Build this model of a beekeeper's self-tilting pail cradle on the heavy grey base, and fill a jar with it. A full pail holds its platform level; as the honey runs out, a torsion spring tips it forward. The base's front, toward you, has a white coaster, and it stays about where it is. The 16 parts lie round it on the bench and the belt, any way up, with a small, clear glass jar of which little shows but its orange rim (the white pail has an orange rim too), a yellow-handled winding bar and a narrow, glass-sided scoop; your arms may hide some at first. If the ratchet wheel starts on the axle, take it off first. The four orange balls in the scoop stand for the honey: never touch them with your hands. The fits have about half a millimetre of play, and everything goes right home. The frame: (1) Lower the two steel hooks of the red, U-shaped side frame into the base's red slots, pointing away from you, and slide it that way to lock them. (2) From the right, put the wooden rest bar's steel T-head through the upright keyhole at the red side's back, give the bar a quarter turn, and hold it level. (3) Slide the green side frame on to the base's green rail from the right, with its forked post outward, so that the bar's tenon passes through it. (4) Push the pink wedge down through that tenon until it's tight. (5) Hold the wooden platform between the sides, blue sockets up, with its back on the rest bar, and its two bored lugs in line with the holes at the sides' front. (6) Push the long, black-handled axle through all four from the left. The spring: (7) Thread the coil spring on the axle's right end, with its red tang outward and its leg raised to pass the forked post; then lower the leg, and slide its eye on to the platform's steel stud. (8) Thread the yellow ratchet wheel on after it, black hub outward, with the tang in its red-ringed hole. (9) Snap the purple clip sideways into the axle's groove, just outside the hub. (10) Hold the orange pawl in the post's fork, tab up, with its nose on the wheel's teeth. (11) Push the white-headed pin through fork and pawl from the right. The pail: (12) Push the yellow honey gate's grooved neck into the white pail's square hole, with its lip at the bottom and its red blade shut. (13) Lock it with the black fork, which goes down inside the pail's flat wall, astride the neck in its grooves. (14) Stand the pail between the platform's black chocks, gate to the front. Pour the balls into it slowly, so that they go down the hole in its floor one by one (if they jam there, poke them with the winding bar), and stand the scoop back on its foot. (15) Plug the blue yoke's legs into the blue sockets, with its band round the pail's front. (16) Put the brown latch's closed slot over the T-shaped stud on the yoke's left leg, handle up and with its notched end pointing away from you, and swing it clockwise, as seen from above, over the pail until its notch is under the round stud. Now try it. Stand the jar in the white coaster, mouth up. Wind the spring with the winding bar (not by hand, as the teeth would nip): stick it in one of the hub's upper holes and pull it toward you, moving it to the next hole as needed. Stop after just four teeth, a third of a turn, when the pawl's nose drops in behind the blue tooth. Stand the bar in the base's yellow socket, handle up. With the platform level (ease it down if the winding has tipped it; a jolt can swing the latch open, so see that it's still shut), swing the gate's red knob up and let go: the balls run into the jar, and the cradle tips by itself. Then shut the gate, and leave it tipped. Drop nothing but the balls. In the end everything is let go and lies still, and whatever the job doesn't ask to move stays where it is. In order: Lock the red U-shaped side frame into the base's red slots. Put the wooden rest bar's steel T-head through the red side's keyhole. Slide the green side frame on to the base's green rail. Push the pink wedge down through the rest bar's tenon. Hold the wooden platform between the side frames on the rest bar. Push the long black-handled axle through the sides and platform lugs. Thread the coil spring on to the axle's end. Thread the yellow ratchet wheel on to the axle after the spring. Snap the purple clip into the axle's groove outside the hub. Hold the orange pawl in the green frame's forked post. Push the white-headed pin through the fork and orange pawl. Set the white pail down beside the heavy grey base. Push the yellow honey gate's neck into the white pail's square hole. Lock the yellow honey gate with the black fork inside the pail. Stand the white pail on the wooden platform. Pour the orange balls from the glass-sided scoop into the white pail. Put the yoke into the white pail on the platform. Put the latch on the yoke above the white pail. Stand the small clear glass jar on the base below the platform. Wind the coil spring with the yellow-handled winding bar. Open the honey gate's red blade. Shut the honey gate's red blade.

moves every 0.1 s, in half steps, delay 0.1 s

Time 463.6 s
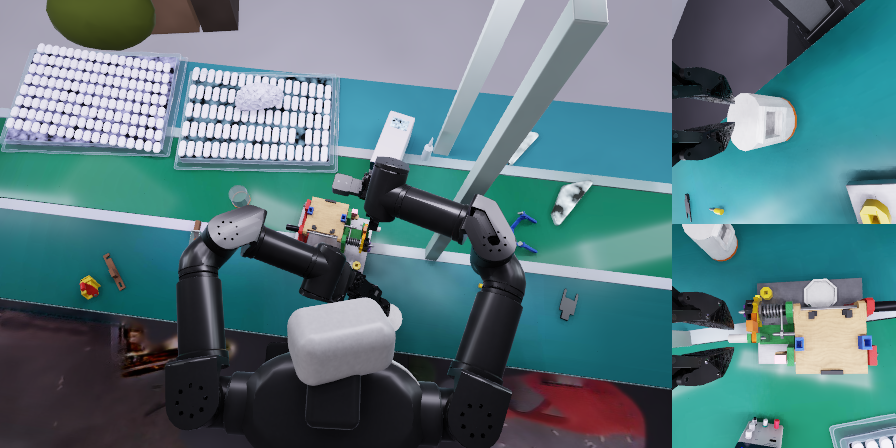C570 R525807363498600500525500597022e574710311 L533825294543585471555501584023e435720317

L493502526e488524494
L501500514e493510498
L499500506
hold
hold
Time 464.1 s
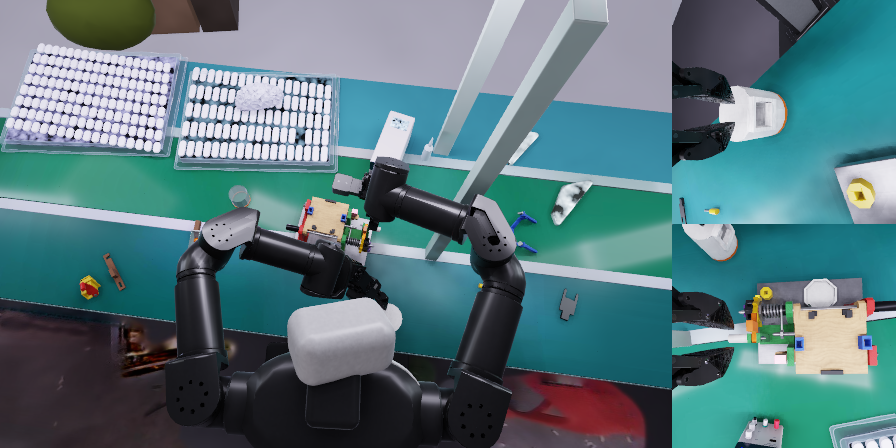C570 R525807363498600500525500597022e574710311 L531825298541586470557501582023e433724317

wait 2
L501498502502502499540
L501500502502502499540
L500500500500500500540
L499500498498500501540
L498500501498500501532
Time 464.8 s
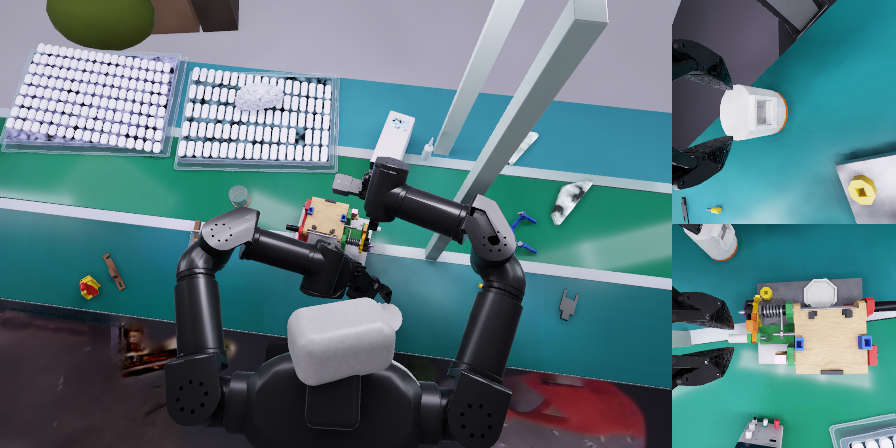C570 R525807363498600500525500597022e574710311 L532825298541586471558500582065e433724317

L498500501500500500522
L501500502500500500511
hold
hold
hold
